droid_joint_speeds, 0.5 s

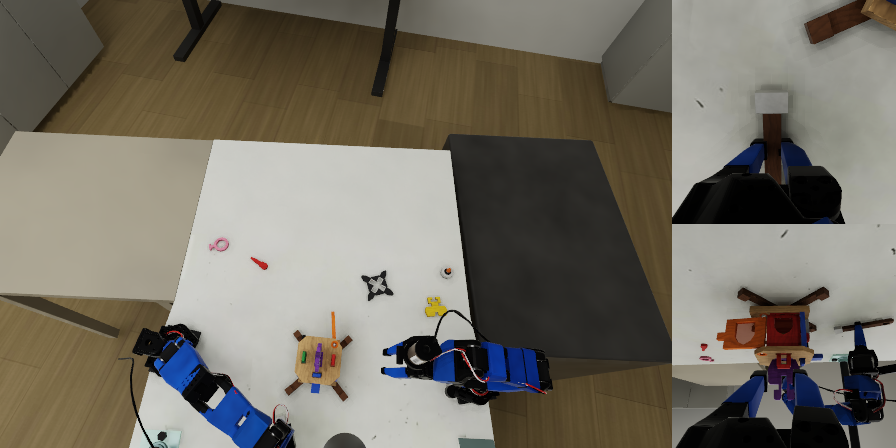R joints 14 -66 48 60 93, -2 -125 145, 2 75 -66, -100 3 1, 24. L joints 24 56 -55 85 55, -145 53 16, -4 -6 -100, 37 -93 4, 13. Camera -90 -19 824, 47 2 -88, 8 -100 2

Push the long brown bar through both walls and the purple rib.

[-0.54, 1.18, -0.38, -0.76, 1.12, 0.81, -0.05, -0.92, 1.16, -0.90, -0.76, 1.00]
